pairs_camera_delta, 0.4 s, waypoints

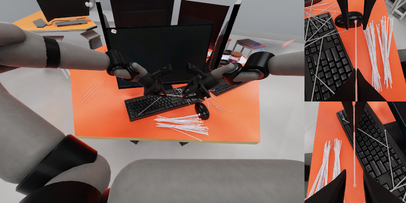R 143 -29 509, -70 44 56, 10 -71 69, 26. L 55 -28 521, 72 53 45, -9 71 -70, 1. Base. Camera 476, -1 -70 -72

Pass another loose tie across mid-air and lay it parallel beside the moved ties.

R: position x=+148 y=+0 z=+14 rotation rx=+0.4 ry=+17.3 rz=+16.0 grip=+1 | L: position x=-153 y=+17 z=+7 rotation rx=-1.3 ry=-10.3 rz=-8.9 grip=-1 | base forward=+0 left=+0 turn_left=-0.1
